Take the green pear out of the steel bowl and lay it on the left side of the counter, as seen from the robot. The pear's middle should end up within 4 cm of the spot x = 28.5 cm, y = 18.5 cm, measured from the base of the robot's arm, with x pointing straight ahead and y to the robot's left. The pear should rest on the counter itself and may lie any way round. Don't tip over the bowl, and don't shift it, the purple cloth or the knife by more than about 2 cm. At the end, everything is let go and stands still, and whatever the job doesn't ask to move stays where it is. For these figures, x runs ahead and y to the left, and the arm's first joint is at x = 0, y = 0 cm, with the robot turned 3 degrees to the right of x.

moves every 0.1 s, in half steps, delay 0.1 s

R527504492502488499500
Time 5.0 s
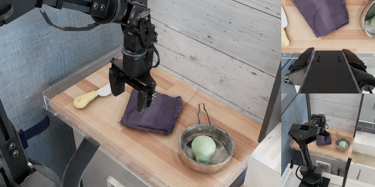C541 R497622383494600497427498569052

R554506483501476497500
R571508477501474497500
R578512472501476497500
R563508479501482497500
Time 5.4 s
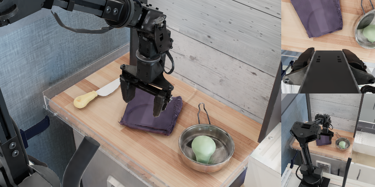C541 R505623380494600498416497554052

R560510478501482497500
R569510476500476496500
R559510479498482496500
R552512480499484498500
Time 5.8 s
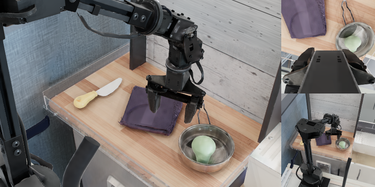C541 R518625376497600499408498539052

R548512484501482497500
R543512484499486498500
R536512487500488500500
R524508491500492500500
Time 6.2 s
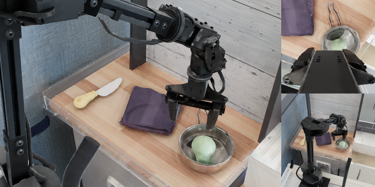C541 R524627374498600500404498529052

R517512494499494498500
R512516497499492498500
R510518498500492500500
R510516498500492500500
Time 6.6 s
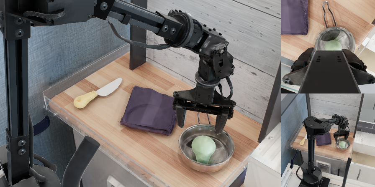C541 R527629373499600500403499524052

R507516497500494500500
R507516497500494500500
R505512497
R503508501
